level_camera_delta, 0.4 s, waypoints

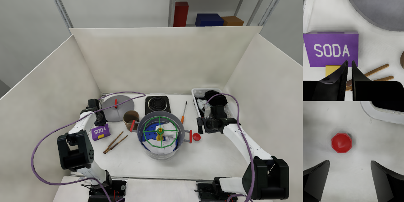R 336 746 384, -6 87 49, 99 -1 14, 75. L -366 768 454, -18 89 42, 92 0 39, 5. Camera 873, -2 76 65, 100 2 0

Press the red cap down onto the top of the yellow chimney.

R481541507496507501501 L500500500500500500501
